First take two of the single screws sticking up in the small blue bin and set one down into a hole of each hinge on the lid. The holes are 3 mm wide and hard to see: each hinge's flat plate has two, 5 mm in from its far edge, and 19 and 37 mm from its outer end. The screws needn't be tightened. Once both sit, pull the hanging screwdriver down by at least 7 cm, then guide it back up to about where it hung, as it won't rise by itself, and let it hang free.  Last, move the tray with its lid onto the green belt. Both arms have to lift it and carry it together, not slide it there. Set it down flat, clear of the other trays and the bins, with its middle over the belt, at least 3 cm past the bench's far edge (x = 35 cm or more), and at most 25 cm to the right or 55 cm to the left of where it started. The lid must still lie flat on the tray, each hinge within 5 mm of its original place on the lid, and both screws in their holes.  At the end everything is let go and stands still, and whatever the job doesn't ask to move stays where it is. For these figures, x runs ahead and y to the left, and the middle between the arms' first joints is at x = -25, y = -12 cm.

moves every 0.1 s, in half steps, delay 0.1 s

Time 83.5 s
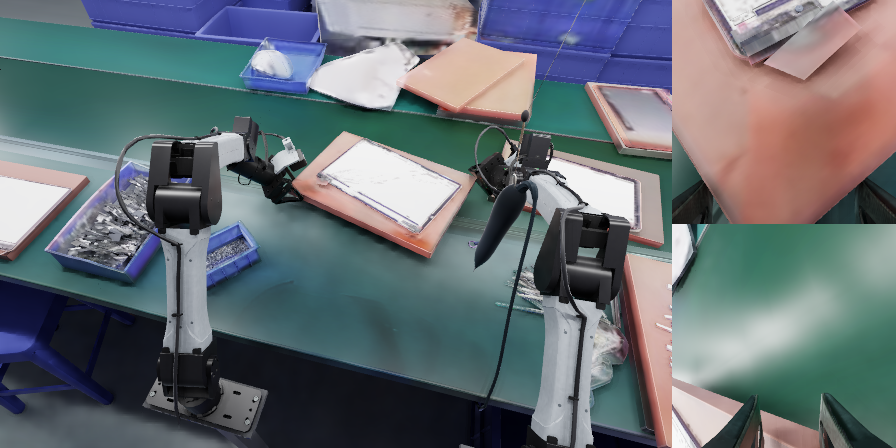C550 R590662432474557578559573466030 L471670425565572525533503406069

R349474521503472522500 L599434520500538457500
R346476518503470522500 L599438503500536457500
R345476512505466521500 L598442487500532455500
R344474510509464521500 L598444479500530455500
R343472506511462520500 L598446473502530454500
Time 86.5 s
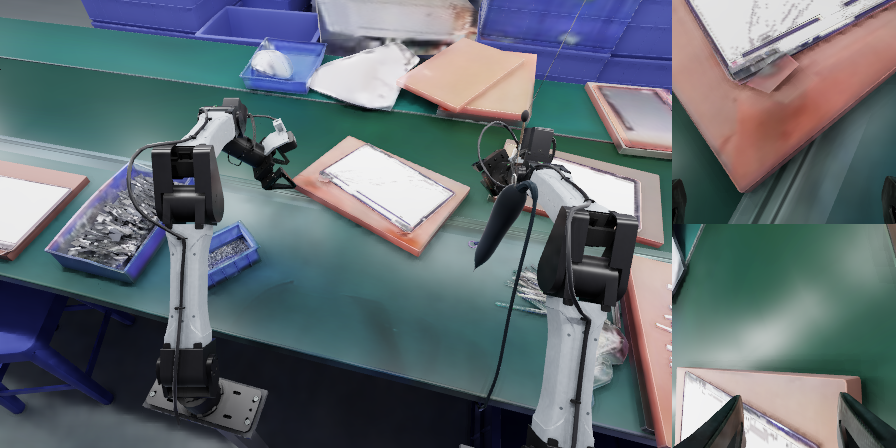C550 R591659428480561577554572456047 L467662428569570518526500403095

R503476493 L493482487497502495500
R503476493 L493478489499502494500
R503476493 L494478493501500494500
R503476493 L498478499
R503478495 L500480500
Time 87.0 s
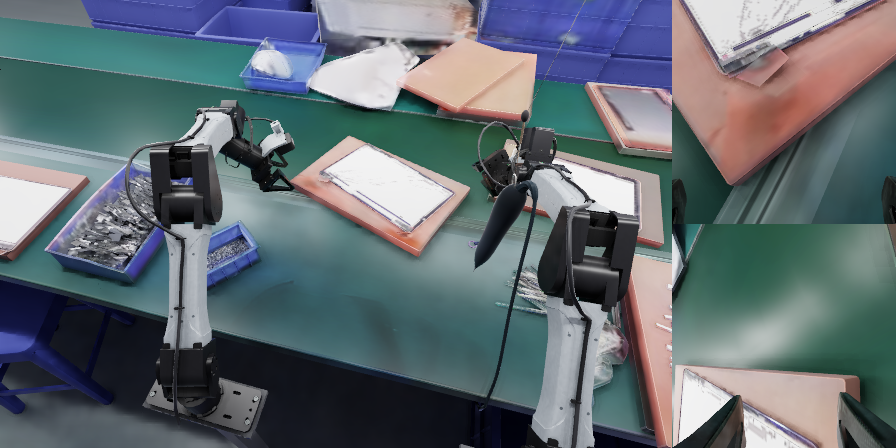C550 R591659428480561577555572457047 L465661427570569517525498403095

R501482498 L504486499
R500492498 L502492500
hold
R498506499 L502504500
R498504500 L500504500
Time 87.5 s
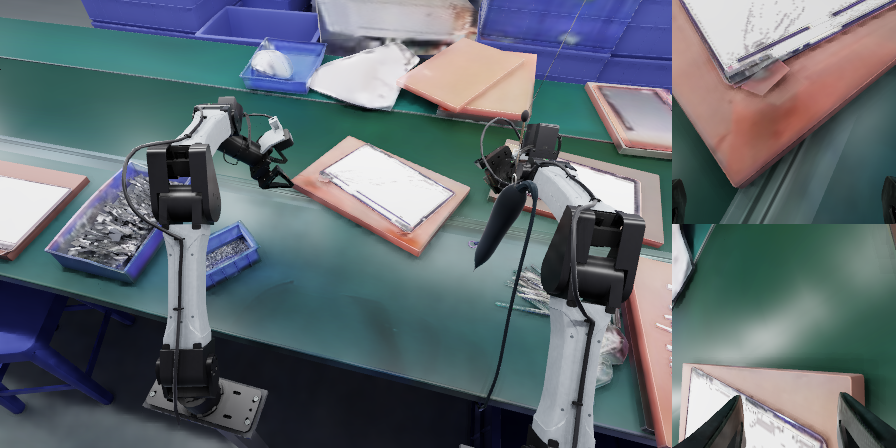C550 R591656427480560577556572458047 L466659427571568518525499403095

L500504500
L500504500
L500504500
L500504500
hold
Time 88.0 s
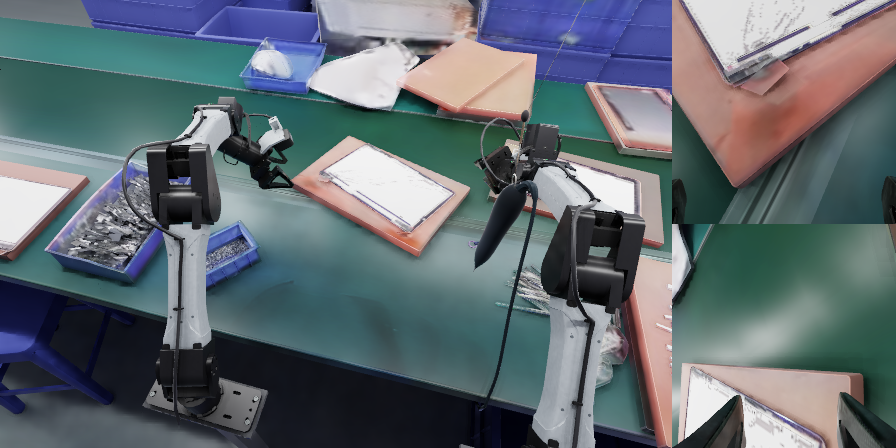C550 R591656427480560577556572458047 L466659427571568517525499403095

hold
hold
hold
hold
hold
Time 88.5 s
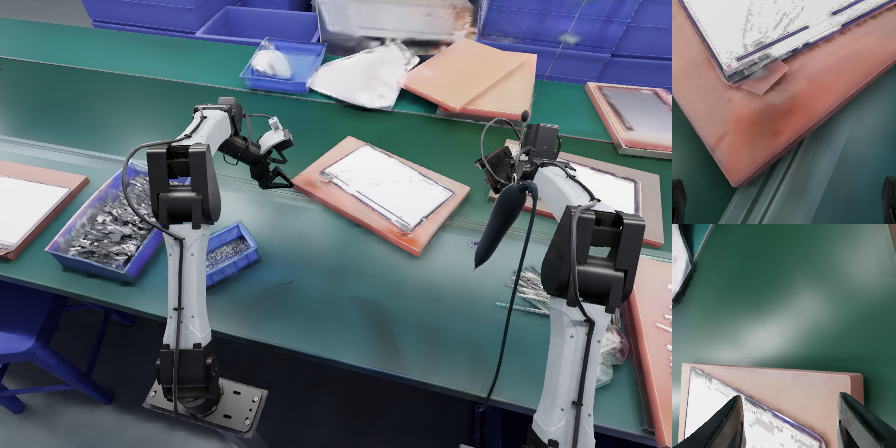C550 R591656427480560577556572458047 L466659427571568517525499403095

hold
hold
hold
hold
hold
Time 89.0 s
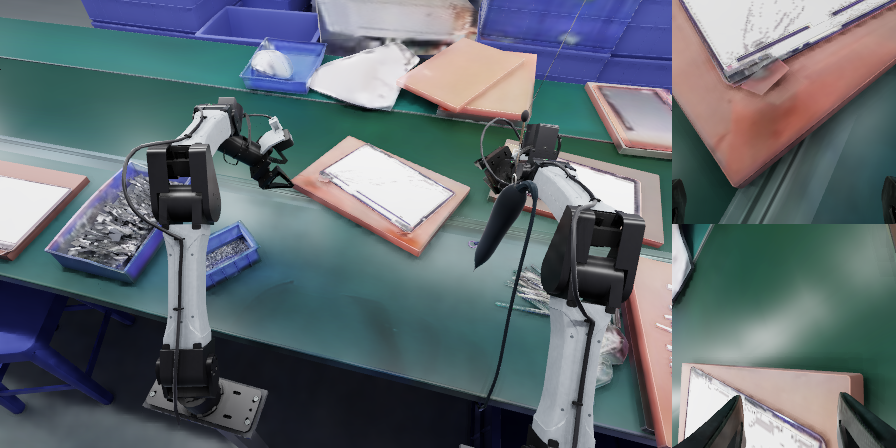C550 R591656427480560577556572458047 L466659427571568518525499403095

done
